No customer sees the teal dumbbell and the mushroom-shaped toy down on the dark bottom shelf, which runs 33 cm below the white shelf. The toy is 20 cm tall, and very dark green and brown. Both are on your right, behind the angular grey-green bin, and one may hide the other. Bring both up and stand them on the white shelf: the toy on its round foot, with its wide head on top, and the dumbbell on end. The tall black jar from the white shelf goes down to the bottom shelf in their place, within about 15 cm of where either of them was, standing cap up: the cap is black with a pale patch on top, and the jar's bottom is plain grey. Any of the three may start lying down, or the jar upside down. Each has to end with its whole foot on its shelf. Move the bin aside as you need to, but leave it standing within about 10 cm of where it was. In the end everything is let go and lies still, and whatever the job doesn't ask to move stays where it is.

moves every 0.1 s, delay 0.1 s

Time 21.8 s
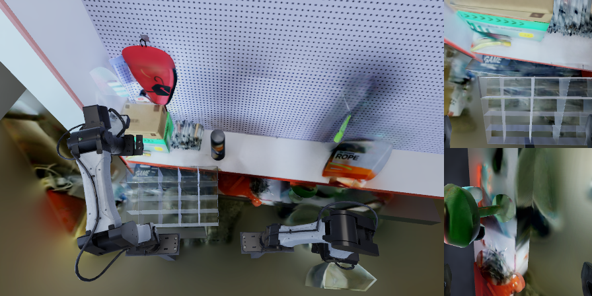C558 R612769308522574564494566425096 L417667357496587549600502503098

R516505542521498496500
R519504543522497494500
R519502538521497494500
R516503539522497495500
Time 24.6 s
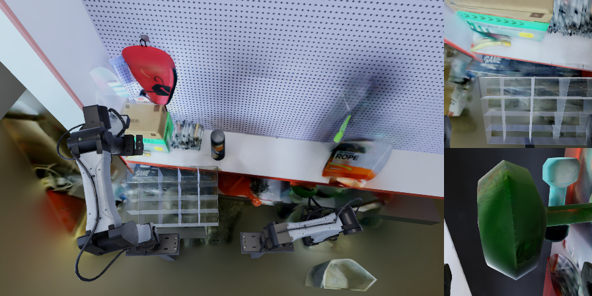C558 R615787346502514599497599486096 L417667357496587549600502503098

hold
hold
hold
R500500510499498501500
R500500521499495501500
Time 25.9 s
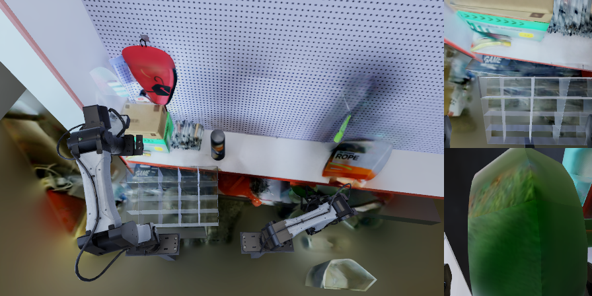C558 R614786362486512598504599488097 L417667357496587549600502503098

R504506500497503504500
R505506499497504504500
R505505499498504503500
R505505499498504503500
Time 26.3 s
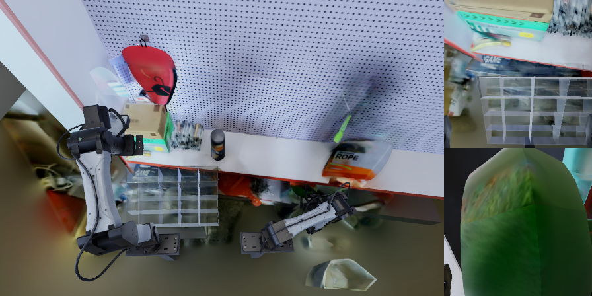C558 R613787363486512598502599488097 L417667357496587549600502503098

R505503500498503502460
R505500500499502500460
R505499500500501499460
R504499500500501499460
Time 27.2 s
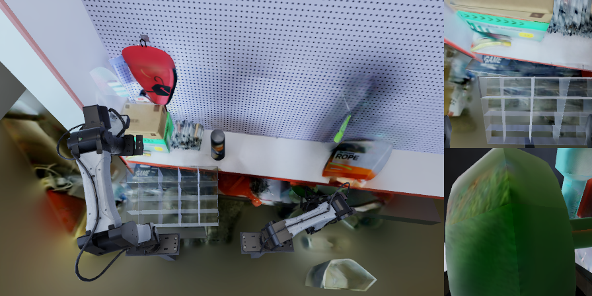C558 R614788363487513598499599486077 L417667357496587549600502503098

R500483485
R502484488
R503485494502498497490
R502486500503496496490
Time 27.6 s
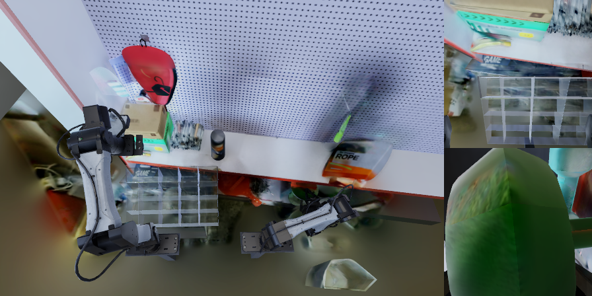C558 R614788358491516598495599483077 L417667357496587549600502503098

R500486502503496496490
R500486502503496496490
R500486502503496496490
R500487502504496496490
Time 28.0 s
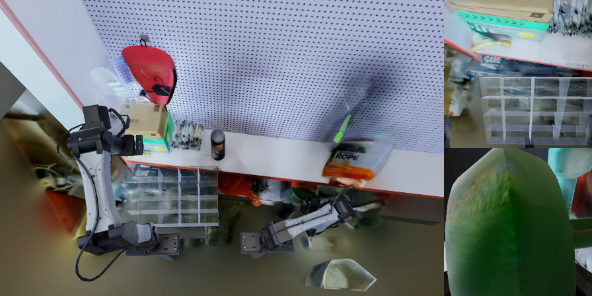C558 R614787358491517598496598483077 L417667357496587549600502503098

R500488502504496497490
R498493501503497498490
R498495500502498499490
R499497500
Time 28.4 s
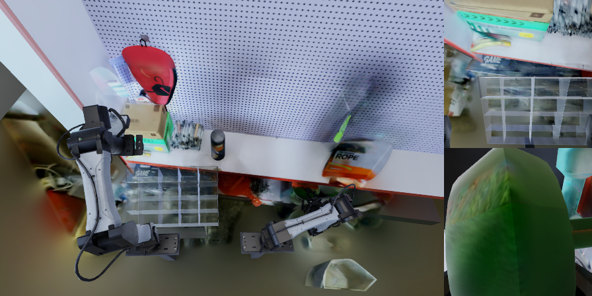C558 R614785359489515598498599485077 L417667357496587549600502503098

R500497500
hold
hold
hold
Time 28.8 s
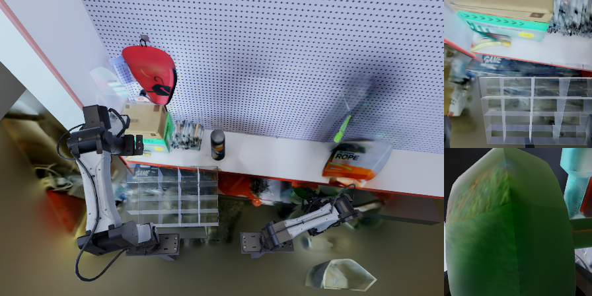C558 R614784359488514598499599486077 L417667357496587549600502503098

hold
hold
R503494488499504501490
R505488476498508501490
R507483465497512501490
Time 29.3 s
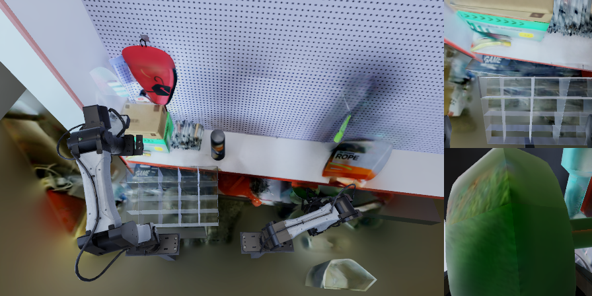C558 R613783357489514598499599486077 L417667357496587549600502503098

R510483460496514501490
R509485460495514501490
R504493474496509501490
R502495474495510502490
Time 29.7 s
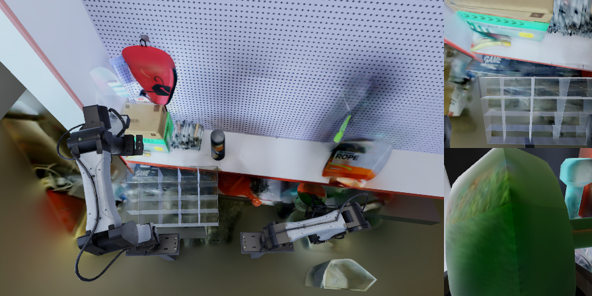C558 R616775345503516599496599484077 L417667357496587549600502503098

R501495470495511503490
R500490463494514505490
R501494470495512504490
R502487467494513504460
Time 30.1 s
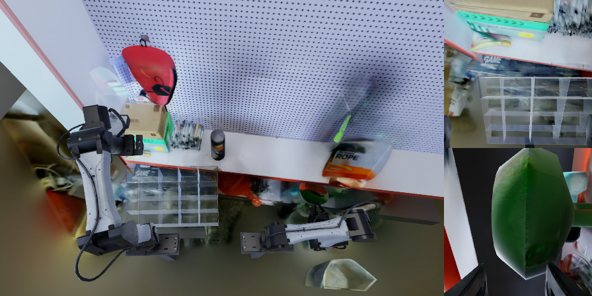C558 R617769335515518597495598483040 L417667357496587549600502503098

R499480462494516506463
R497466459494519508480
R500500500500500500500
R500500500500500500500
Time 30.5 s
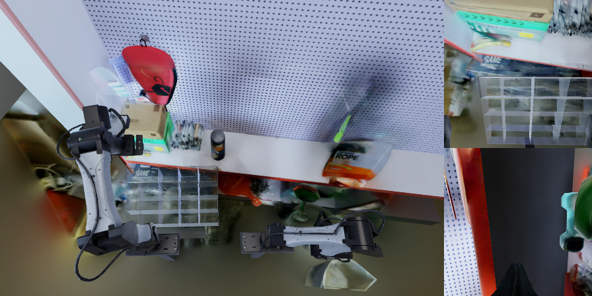C558 R619756323530519594495598481000 L417667357496587549600502503098

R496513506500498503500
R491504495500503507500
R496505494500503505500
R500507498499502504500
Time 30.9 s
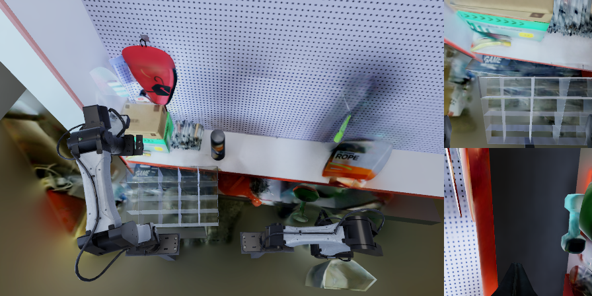C558 R618756325527518595498598482000 L417667357496587549600502503098

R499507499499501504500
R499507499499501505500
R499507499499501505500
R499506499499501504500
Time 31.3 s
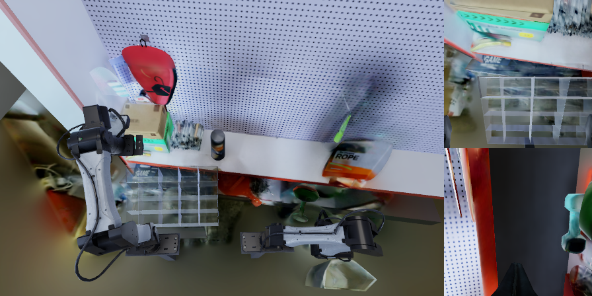C558 R618757325527518595497598482000 L417667357496587549600502503098

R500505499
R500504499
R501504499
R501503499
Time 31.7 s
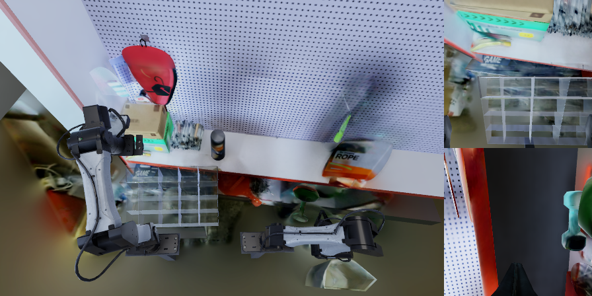C558 R618757325527519595495598482000 L417667357496587549600502503098

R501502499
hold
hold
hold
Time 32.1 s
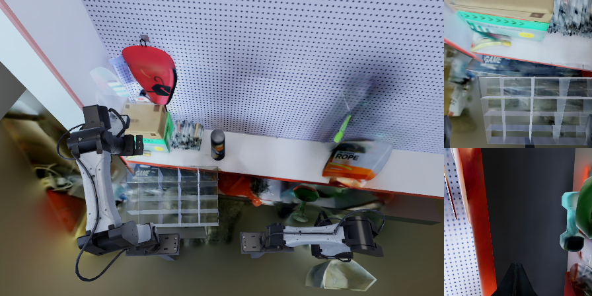C558 R618758324527519594494598481000 L417667357496587549600502503098

hold
R503510507497498502540
R507519514494496504540
R510530521491494507540
R507539526488492511540
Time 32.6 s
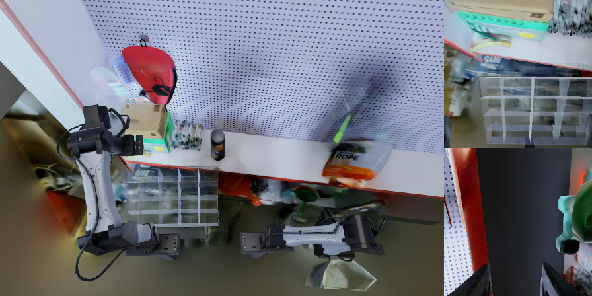C558 R621760326526522594495597478042 L417667357496587549600502503098

R502538522489493512540
R500540521487493514533
R499542521485492515517
R497539518486492514507
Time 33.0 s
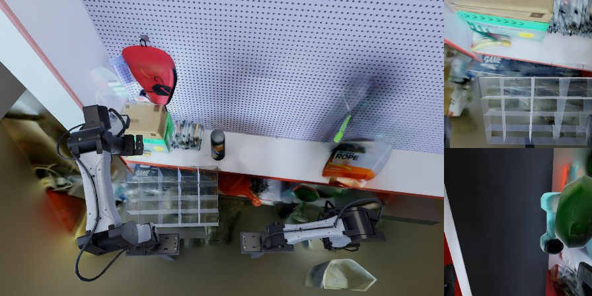C558 R627769333516534593491594467093 L417667357496587549600502503098

R496540519485491515500
R494543519483490516500
R492537515486492515500
R490537516484491515500
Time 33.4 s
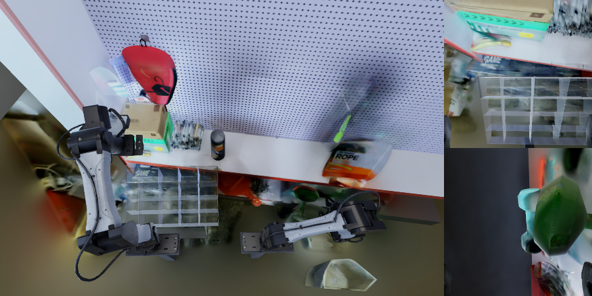C558 R631779340505547588488588454097 L417667357496587549600502503098

R487537513483491516500
R489534511485492514500
R487530510486491513500
R484527507487492514500
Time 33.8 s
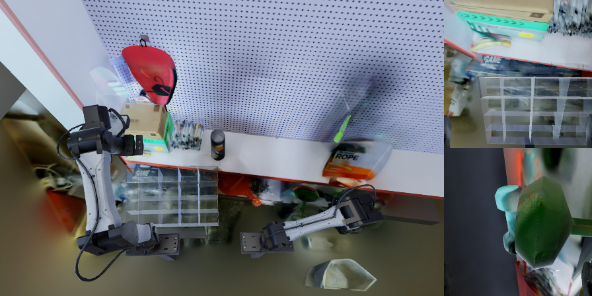C558 R634787346493558581486580441097 L417667357496587549600502503098

R486526506487493513500
R485523505489494512500
R483519503491495510500
R483517501492496510500
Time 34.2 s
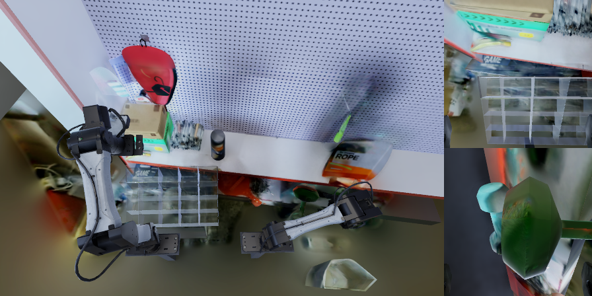C558 R635792349484565574485573433097 L417667357496587549600502503098

R484516501492496509500
R487516503492496508500
R487515504493496508500
R487515504493496508500
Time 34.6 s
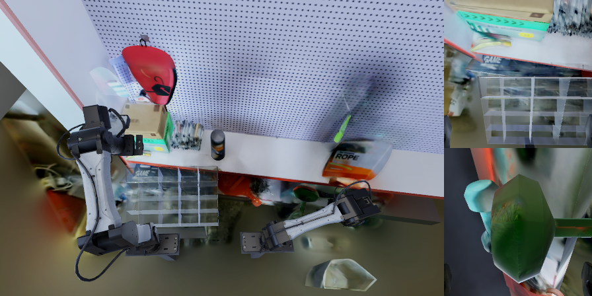C558 R634795350479569570484568428097 L417667357496587549600502503098

R486513501494497507500
R485511500496498507500
R485509499497498506500
R487508499498499505500
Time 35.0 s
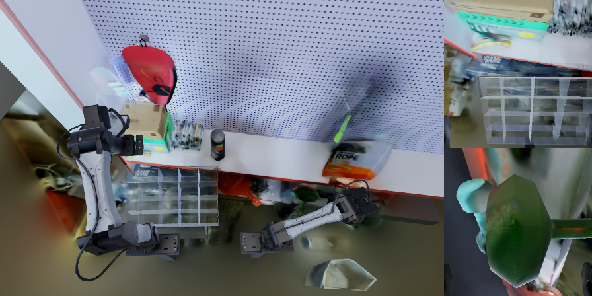C558 R634797350476571567484565426097 L417667357496587549600502503098

R488508500498499505500
R488507500498499505500
R489507500498499504500
R492504500499499503500
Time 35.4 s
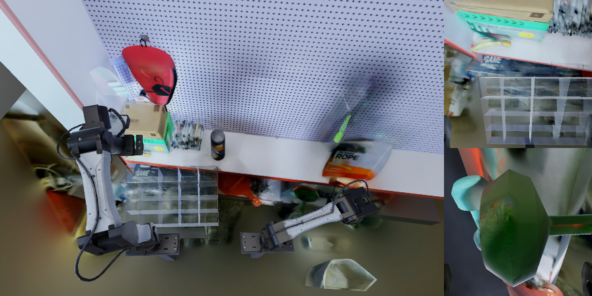C558 R632798350474571566483564425097 L417667357496587549600502503098

R497501500
hold
hold
hold
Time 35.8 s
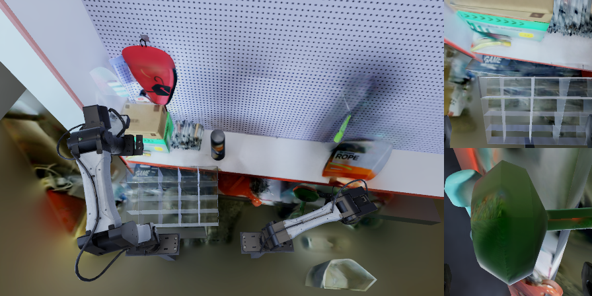C558 R631799350472571565482563424097 L417667357496587549600502503098

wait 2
R497504508502500499500
R493508515504500499500
R490514521505500499500
R487517525505501501500
R488516522504501502500
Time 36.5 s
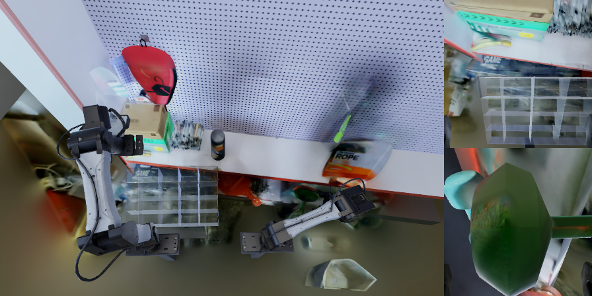C558 R630802354472570566485564425097 L417667357496587549600502503098

R492513519503502501500
R498508516503503500500
R502506516503503499500
R503502513503502499500
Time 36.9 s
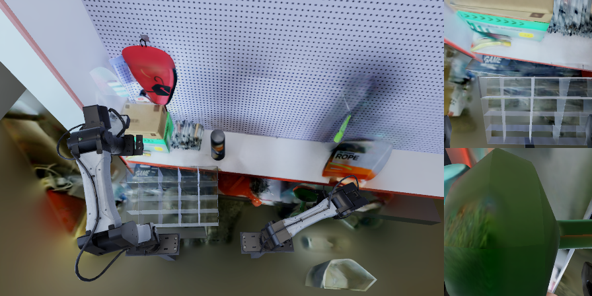C558 R625807358471570566484564425097 L417667357496587549600502503098

R502500509503502500500
R502498506503502500500
R503497505503502500500
R502497505
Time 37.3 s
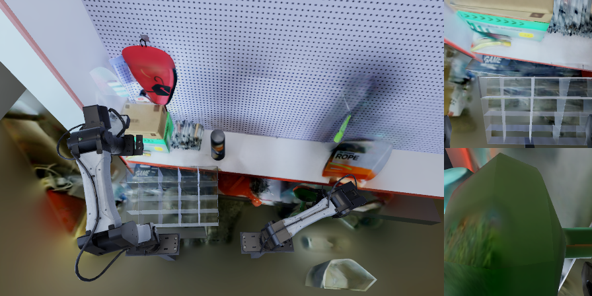C558 R626808360472570566484565425097 L417667357496587549600502503098

R501497504
R500497503502501501460
R499498502501500501460
R499499501500500501460
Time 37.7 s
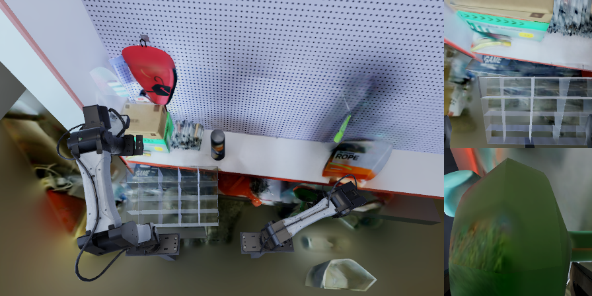C558 R627808361473568568484566427078 L417667357496587549600502503098

R499499501500500501460
R499499501500500501460
R499499501500500501460
R499494499
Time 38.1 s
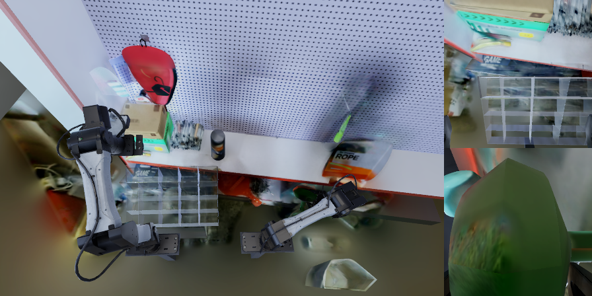C558 R627808361473568568483566427076 L417667357496587549600502503098

R498490497
R498486491
R498483485
R502483487
R508483492500499497490
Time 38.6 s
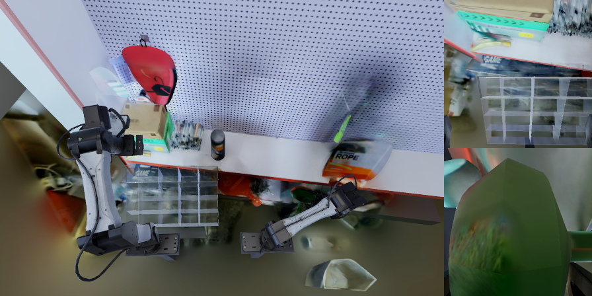C558 R622808359470567568481565427076 L417667357496587549600502503098

R514483497501499495490
R515483500501499494490
R515483501501499494490
R515483501501500494490
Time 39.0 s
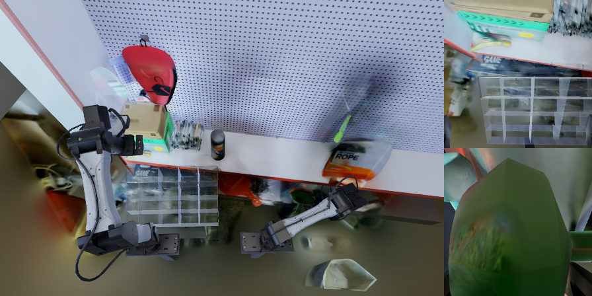C558 R621807357469567567480565427076 L417667357496587549600502503098

R515485501501500495490
R511490500501500496490
R505497499
R499502499
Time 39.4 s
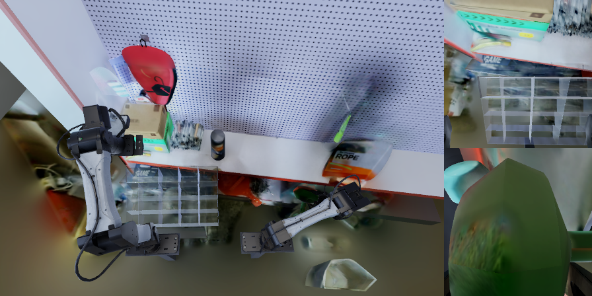C558 R626803358472567568484567427076 L417667357496587549600502503098

R498503500
R498502500
R498502500
R498502500
R498502500
R498502500
R499502500
R499502500
R499502500
R501492491504503499490
R504482482508505498490
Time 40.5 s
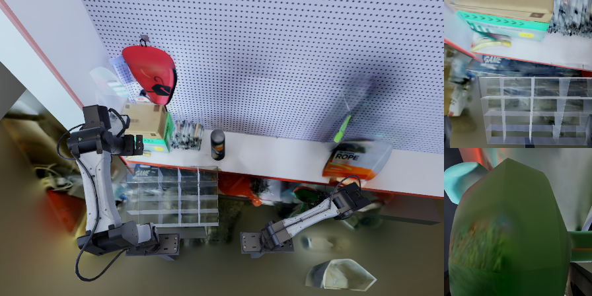C558 R626803357473568568484567427076 L417667357496587549600502503098

R505466470514508495490
R515449465521511491490
R521435465525513486490
R523430466527513483490
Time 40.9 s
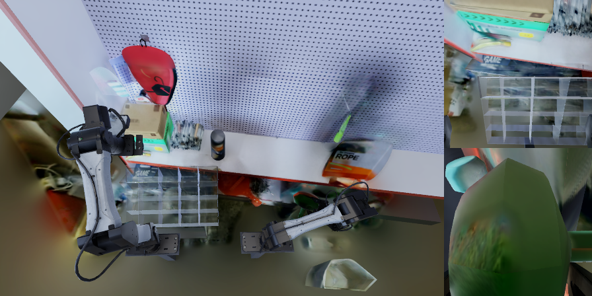C558 R623797345480562575475571434076 L417667357496587549600502503098

R516429465526513482490
R510430464524514482490
R505429463521515483490
R503427463519515483490
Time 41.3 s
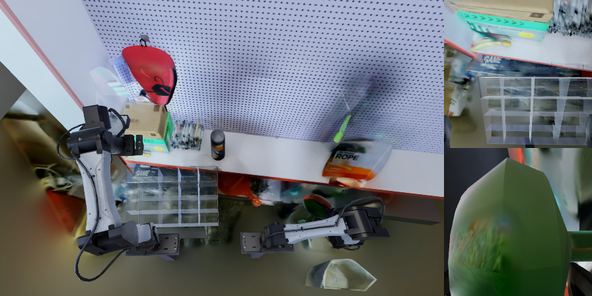C558 R625778330502549587474585454076 L417667357496587549600502503098

R503424467517515483490
R501422469516515483490
R498419477514513486490
R495418484512512488490
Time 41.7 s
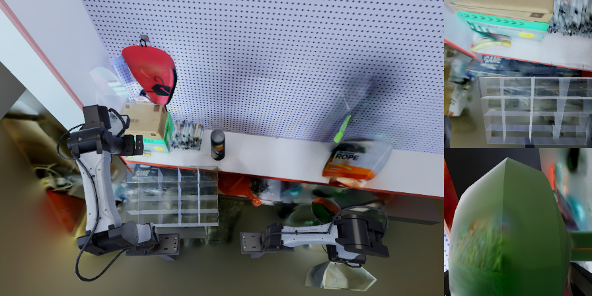C558 R623758318525537589478592468076 L417667357496587549600502503098

R492417497510509490490
R489418506509507492490
R487422518508504495490
R485427525507502497490
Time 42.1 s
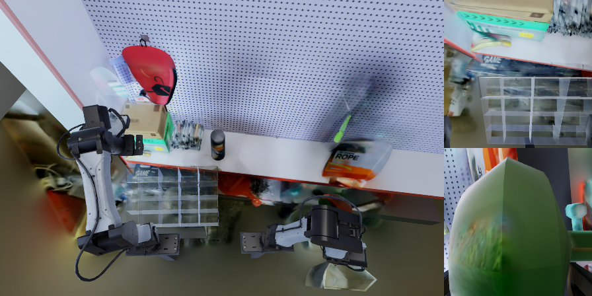C558 R620733315540529587485596475076 L417667357496587549600502503098

R482433535506502498490
R482440538505504500490
R481447542505507502490
R483450543505510502490
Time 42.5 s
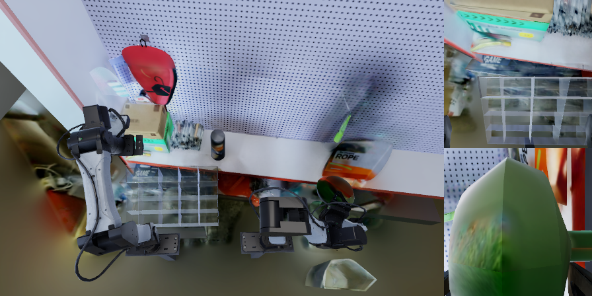C558 R612711328539523589491597479076 L417667357496587549600502503098

R487461539506512502490
R492471533506514502490
R499480524506516502490
R500482524506517500490
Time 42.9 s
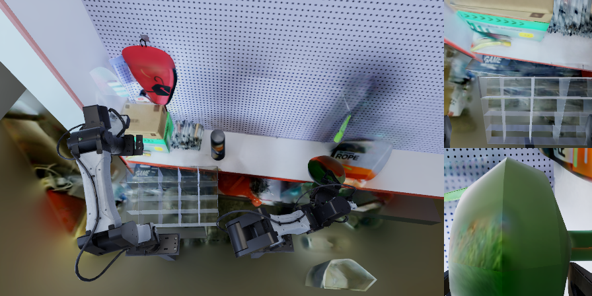C558 R602701343539521590489598482076 L417667357496587549600502503098

R499478526507518497490
R503478519507516495490
R506475519509518493490
R508472521510520491490
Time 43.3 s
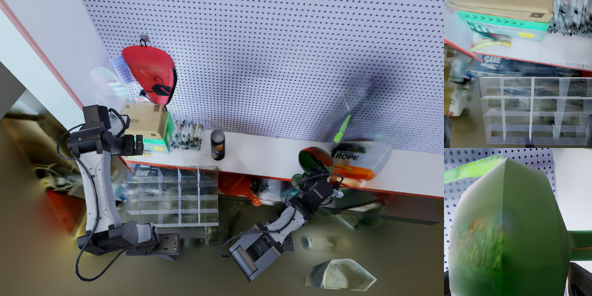C558 R596701353542524588484597481076 L417667357496587549600502503098

R502469529511520489490
R501468532513521488490
R505463530515526487490
R508458531518528486490
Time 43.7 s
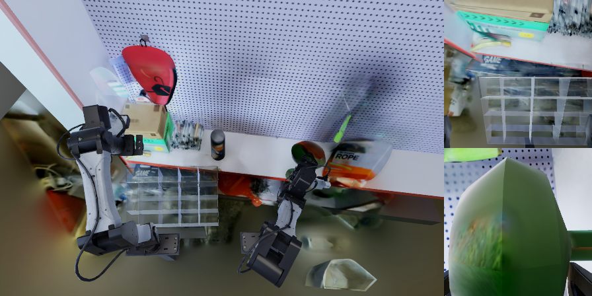C558 R589704365548525584487597478076 L417667357496587549600502503098

R506460531519530488490
R505461530520531489490
R509461517520527491490
R507466512520526493490
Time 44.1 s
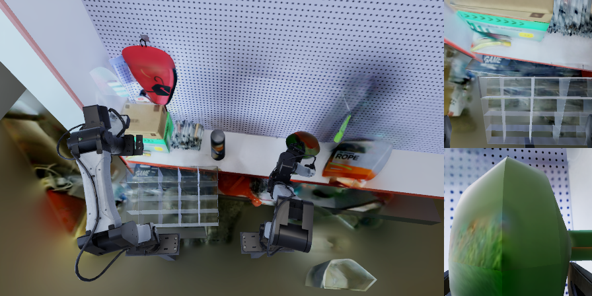C558 R585704378563519576495598480076 L417667357496587549600502503098

R505471510520524494490
R505473509518521495490
R502479508517516496490
R504482503517515497490
